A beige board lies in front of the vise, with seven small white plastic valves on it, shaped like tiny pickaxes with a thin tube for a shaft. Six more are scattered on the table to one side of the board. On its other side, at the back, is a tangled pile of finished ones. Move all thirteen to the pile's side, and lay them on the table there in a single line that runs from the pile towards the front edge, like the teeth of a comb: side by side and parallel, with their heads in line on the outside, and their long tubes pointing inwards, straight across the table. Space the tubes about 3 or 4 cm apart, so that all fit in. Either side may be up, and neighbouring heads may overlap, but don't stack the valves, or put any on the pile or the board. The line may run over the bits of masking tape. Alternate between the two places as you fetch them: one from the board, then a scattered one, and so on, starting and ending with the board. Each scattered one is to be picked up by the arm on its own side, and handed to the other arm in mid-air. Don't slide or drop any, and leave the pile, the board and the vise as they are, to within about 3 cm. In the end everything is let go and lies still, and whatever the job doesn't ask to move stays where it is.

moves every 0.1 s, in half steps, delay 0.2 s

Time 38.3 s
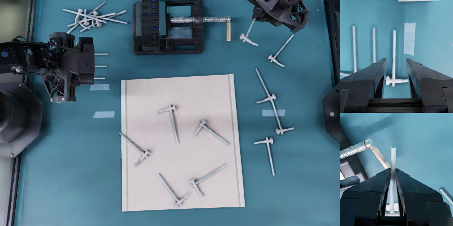C577 R542668345468592523589538475003 L443673312542588520500522402024

R456470436538446526499 L565466450496512426500
R456474436540446527499 L559472457494510437500
R471482461527464517499 L545480466492510449500
R457476437539452524499 L558478459489512443500
R468484455529466518499 L551480462491510451500
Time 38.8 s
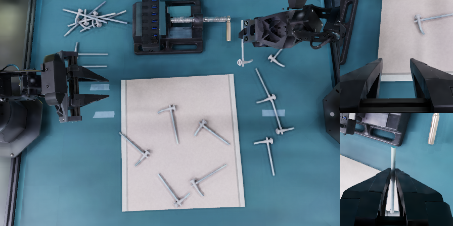C577 R531661331439574529578553532003 L459666301586549515507518402029

R455478433541452525499 L560478458489512446500
R470486456529466518499 L551482462491510451500
R457478434540458527499 L561480465489510450500
R444472420555448538499 L577476465489510450500
R429468402563446547499 L569476475491506463500
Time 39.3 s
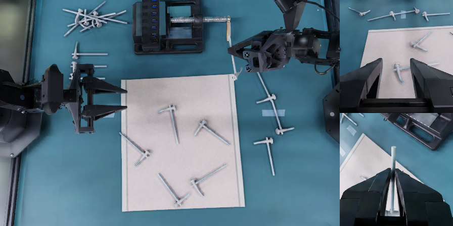C577 R524657320421556525556549567003 L470663294599515506504508400029

R425470396565448548499 L554480482495504476500
R419468399563456551498 L530488492499502490500
R414468401562462553498 L516490493498502495500
R411468418550472546498 L507492495
R408466432536480541498 L506492494
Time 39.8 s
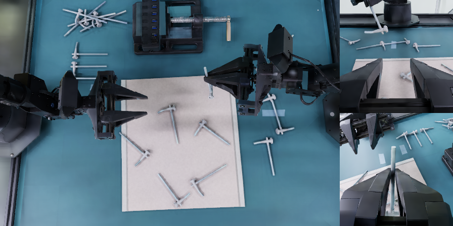C577 R507651299402516509511516598003 L480661292600500503503504400029

R427474459521490528498 L506490494
R448480475509496517498 L505492496
R470484488504498509498 L505492496
R483482490501498507498 L504494497
R492486491499498506498 L501494498
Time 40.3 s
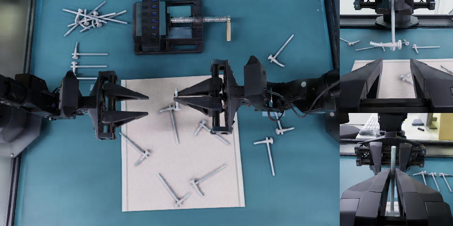C577 R494648291400499501501500600003 L481661291600500503503504400029

R493488492
R495488493
R495486493
R495486493
R498494495
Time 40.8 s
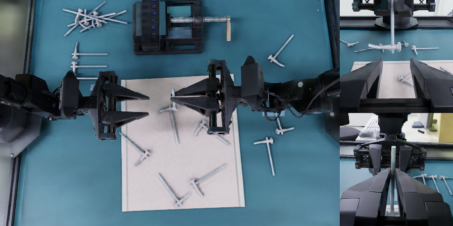C577 R493648291400498501501500600003 L481660291600499502502504400029

R499496497
hold
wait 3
L513492501
L524484502
L548472504
